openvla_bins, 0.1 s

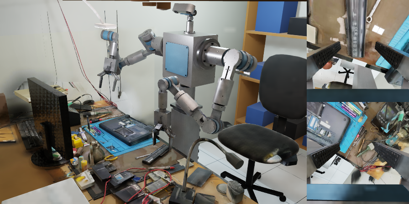R -313 -79 1876, -19 97 18, -93 -24 29, 92. L 48 249 1517, 0 95 33, -82 -18 54, 92. Camera 773, 0 -94 -34

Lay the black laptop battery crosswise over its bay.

128 128 128 128 128 128 252 128 128 128 128 128 128 245
